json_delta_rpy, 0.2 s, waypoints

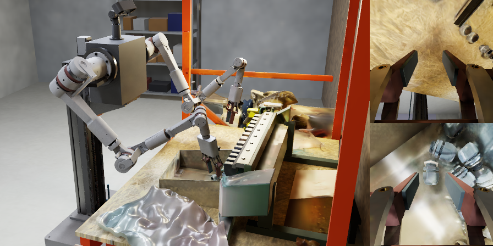R 515 -115 48, 14 25 -96, 87 -50 -1, 43. L 459 366 121, -13 -24 -96, 58 -80 12, 41. Camera 945 -1676 869, -32 88 -34, 94 34 0

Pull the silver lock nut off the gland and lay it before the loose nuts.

{"right": {"position": {"x": -0.1, "y": 2.1, "z": -3.3}, "rotation": {"roll": -1.5, "pitch": 0.5, "yaw": -1.0}, "grip": 0.57}, "left": {"position": {"x": 0.0, "y": -0.1, "z": 0.0}, "grip": 0.52}}
